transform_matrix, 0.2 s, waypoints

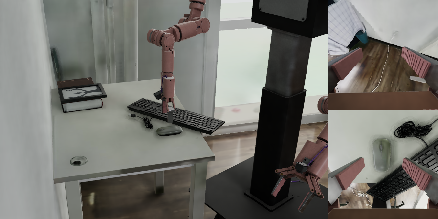R 467 -218 71, 1 0 -100, -41 -91 -1, 80. L 572 453 117, 74 3 -67, 1 -100 -3, 81. Base. Head 0 52. Camera 1387 956 867, -54 -71 -45, -79 61 0
right matrix: 0.913 -0.407 0.009 0.467 -0.407 -0.913 0.003 -0.218 0.007 -0.006 -1.000 0.071; gripper: 0.080
left matrix: 0.672 0.011 0.740 0.572 -0.011 -1.000 0.026 0.453 0.740 -0.026 -0.672 0.117; gripper: 0.081
base: 0.000 0.000 0.000
head: 0.000 0.901

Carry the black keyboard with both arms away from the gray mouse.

right matrix: 0.915 -0.403 -0.001 0.467 -0.403 -0.915 0.009 -0.218 -0.005 -0.008 -1.000 0.071; gripper: 0.081
left matrix: 0.673 0.012 0.740 0.572 -0.010 -1.000 0.025 0.453 0.740 -0.025 -0.672 0.117
base: 0.006 -0.017 -0.036
head: 0.000 0.900
